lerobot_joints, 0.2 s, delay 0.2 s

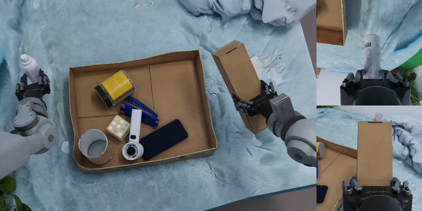R joints -30 0 -32 131 83 -21 28, 463 -293 220, 76 14 -63, 29 -95 13, 73. L joints 138 44 -59 -103 54 24 37, 652 298 185, 83 7 -55, -10 99 -3, 44. Camera 99 35 1261, 33 -7 -94, -21 -98 0
{"right_j1.pos": -29.8, "right_j2.pos": 0.2, "right_j3.pos": -31.8, "right_j4.pos": 130.9, "right_j5.pos": 83.5, "right_j6.pos": -21.3, "right_j7.pos": 28.3, "right_grip.pos": 72, "left_j1.pos": 137.6, "left_j2.pos": 44.1, "left_j3.pos": -59.2, "left_j4.pos": -102.7, "left_j5.pos": 53.9, "left_j6.pos": 24.3, "left_j7.pos": 36.9, "left_grip.pos": 43}

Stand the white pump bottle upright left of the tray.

{"right_j1.pos": -29.8, "right_j2.pos": 0.2, "right_j3.pos": -31.8, "right_j4.pos": 130.9, "right_j5.pos": 83.5, "right_j6.pos": -21.3, "right_j7.pos": 28.3, "right_grip.pos": 65, "left_j1.pos": 157.3, "left_j2.pos": 47.7, "left_j3.pos": -64.1, "left_j4.pos": -90.2, "left_j5.pos": 63.6, "left_j6.pos": 40.7, "left_j7.pos": 41.9, "left_grip.pos": 0}
